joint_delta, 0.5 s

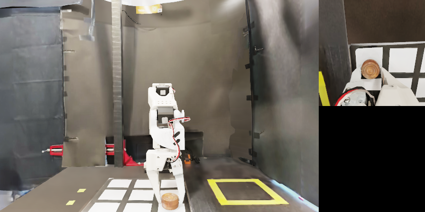R joints -3 12 13 61 88, 214 18 18, 5 0 -100, -2 -100 0, 31. Camera 611 19 197, -100 -4 -1, -4 100 -2

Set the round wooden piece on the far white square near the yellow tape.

R495524490471506523
